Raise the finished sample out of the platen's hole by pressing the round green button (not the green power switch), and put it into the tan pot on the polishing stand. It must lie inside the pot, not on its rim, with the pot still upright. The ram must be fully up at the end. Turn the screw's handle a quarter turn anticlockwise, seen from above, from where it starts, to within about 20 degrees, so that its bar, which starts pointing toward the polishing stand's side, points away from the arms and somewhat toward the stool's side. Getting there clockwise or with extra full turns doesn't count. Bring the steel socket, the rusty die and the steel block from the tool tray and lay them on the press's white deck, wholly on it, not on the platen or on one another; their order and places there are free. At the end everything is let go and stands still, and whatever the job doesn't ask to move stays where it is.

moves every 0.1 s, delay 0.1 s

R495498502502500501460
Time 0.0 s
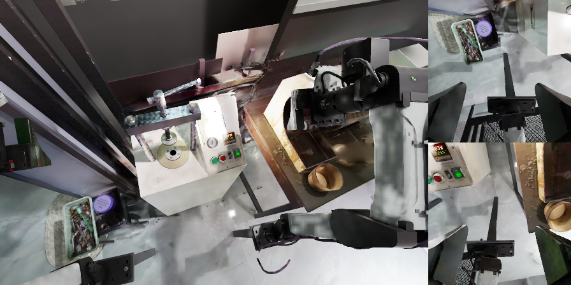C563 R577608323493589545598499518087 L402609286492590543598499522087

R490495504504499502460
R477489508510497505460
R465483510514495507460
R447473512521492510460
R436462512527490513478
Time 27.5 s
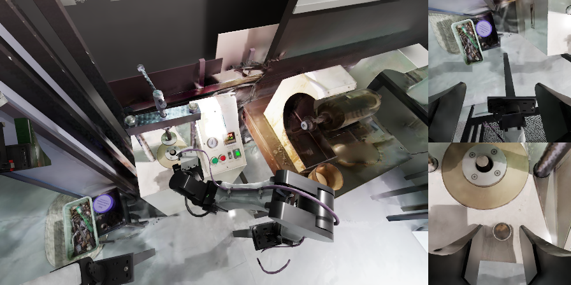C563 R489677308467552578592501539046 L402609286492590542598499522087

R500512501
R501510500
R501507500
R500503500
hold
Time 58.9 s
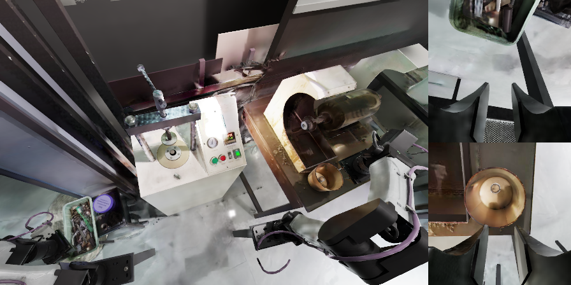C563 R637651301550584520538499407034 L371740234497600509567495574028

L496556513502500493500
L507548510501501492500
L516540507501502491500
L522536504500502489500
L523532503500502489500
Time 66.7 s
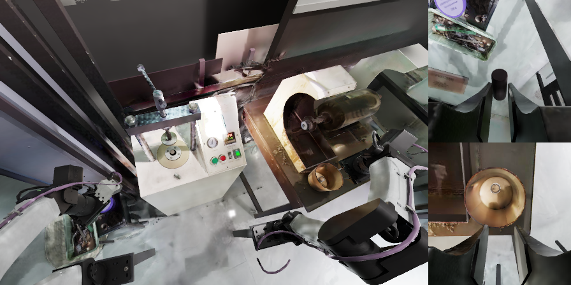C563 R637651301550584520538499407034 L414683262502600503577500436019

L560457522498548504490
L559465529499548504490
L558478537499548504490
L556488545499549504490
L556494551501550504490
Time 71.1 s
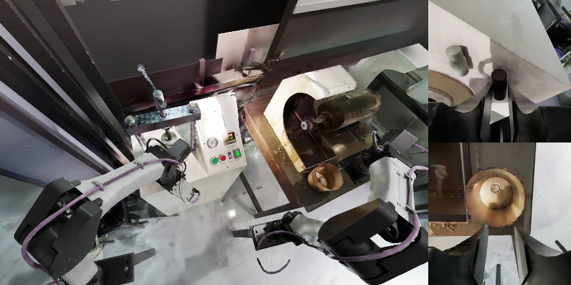C563 R637651301550584520538499407034 L467683297499600499447498415024

hold
hold
hold
hold
hold
hold
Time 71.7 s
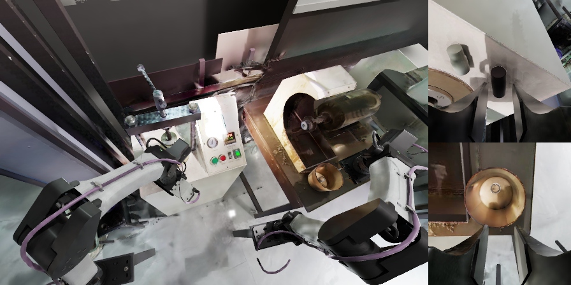C563 R637651301550584520538499407034 L468683297499600500447499415030

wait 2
L501496500501500499515
L501492501502500499515
L501484501504500497510
L500479501505500496500
L494474495506496496500
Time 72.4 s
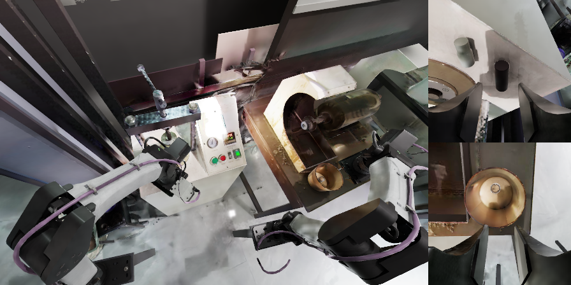C563 R637651301550584520538499407034 L468679298501600503447503415045

L489474487505492496500
L469482467500475498500
L452491452496459499500
L435497439491450501500
L429499434489447502500
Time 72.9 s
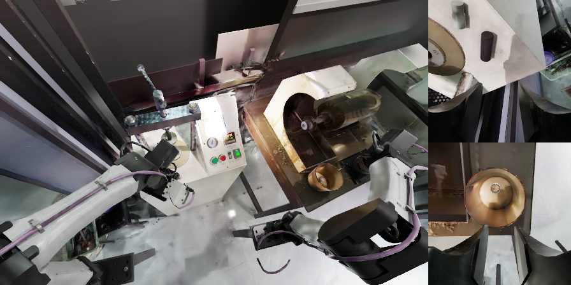C563 R637651301550584520538499407034 L460669290506599511469513406045

L428502436489447502500
L430506437489447502500
L434514445489447502500
L439519451490447501500
L445526460491446500500
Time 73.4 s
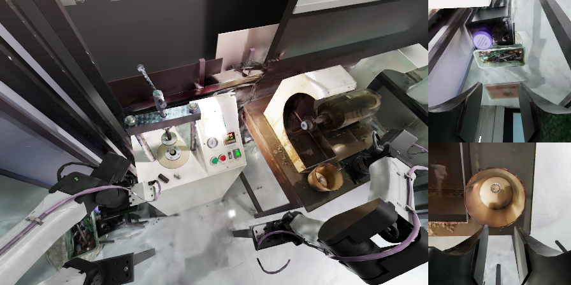C563 R637651301550584520538499407034 L435668271501600507530506405045

L449529467493446499500
L453532475496446499500
L454533482499446500500
L454535485500446500500
L453536486500446500500
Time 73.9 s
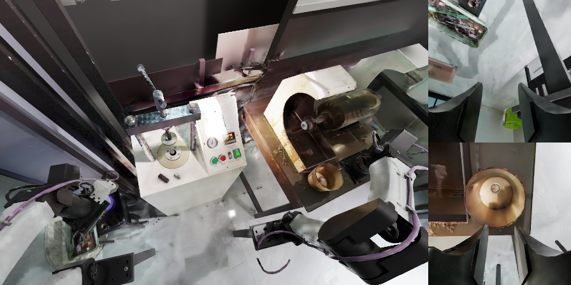C563 R637651301550584520538499407034 L411678257499600499591500458045

L452537487501446500500
L451537488502446501500
L452539489503445502500
L452540491505444504500
L450541495508443507500
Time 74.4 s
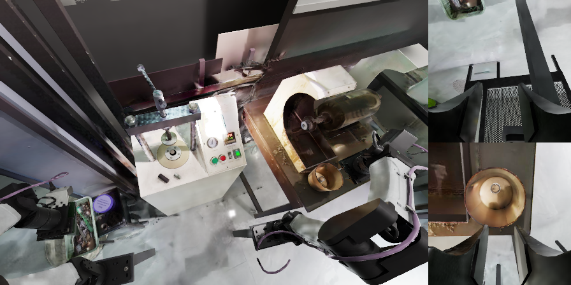C563 R637651301550584520538499407034 L391691249501600498595500532045

L447541498510442510500
L445542499512441513500
L444543499513440516500
L448544496514441517500
L454545493514441516500
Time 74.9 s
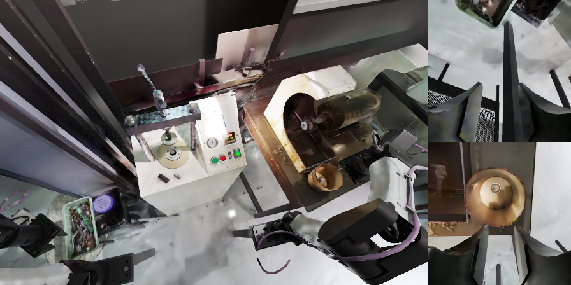C563 R637651301550584520538499407034 L373706244488599504546501589045

L460547488513441515500
L461546486513441515500
L469549482510443512500
L477552478507444509500
L481566479502455504500
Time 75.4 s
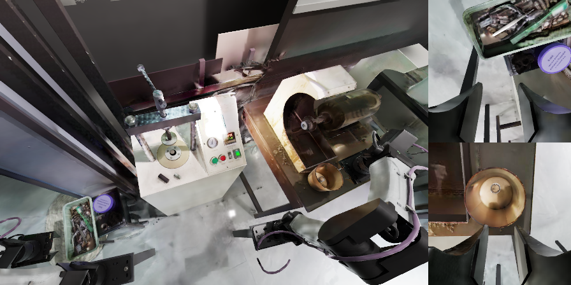C563 R637651301550584520538499407034 L362723238474597503476491597045

L481578482499465500500
L478577489497478498500
L482569492496487497500
L492554493496493496500
L502547492496496494500
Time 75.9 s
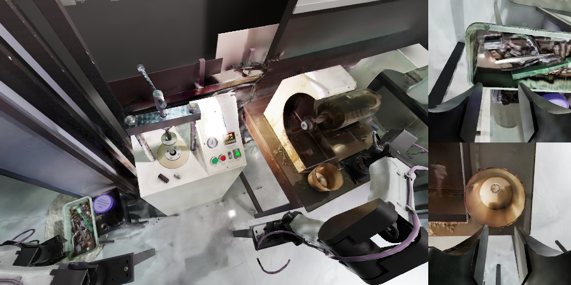C563 R637651301550584520538499407034 L356750234479598495444492583045

L511541491496497493500
L516538490495498492500
L519534490495498491500
L520530490495498492500
L520527490496498493500
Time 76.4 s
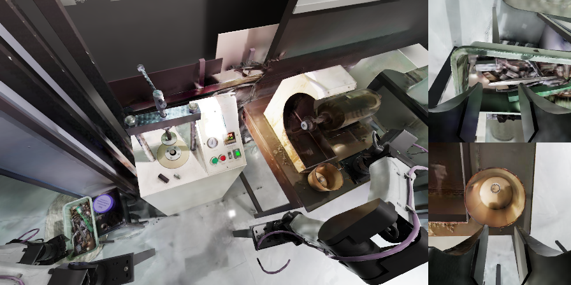C563 R637651301550584520538499407034 L352762235481598494443494582045

L521525490496499493500
L522524490496499493500
L521524490496499494500
L521522490496499494500
L521521490496499494500
